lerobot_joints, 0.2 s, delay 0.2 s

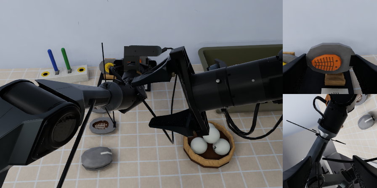R joints 26 88 -55 83 47 0, 271 18 241, 17 89 -42, -36 -34 -87, 73. L joints -30 141 -95 -53 -34 39, 590 49 76, 95 -4 -30, -5 -100 -2, 72. Camera 10 27 525, 70 1 -71, -1 -100 -2
{"right_j1.pos": 26.2, "right_j2.pos": 88.5, "right_j3.pos": -54.6, "right_j4.pos": 82.7, "right_j5.pos": 46.8, "right_j6.pos": 0.3, "right_grip.pos": 73, "left_j1.pos": -30.0, "left_j2.pos": 140.7, "left_j3.pos": -95.3, "left_j4.pos": -53.2, "left_j5.pos": -33.7, "left_j6.pos": 38.7, "left_grip.pos": 72}

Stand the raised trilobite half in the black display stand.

{"right_j1.pos": 26.2, "right_j2.pos": 88.5, "right_j3.pos": -54.6, "right_j4.pos": 82.7, "right_j5.pos": 46.8, "right_j6.pos": 0.3, "right_grip.pos": 74, "left_j1.pos": -30.2, "left_j2.pos": 142.1, "left_j3.pos": -97.2, "left_j4.pos": -51.9, "left_j5.pos": -33.1, "left_j6.pos": 37.3, "left_grip.pos": 57}
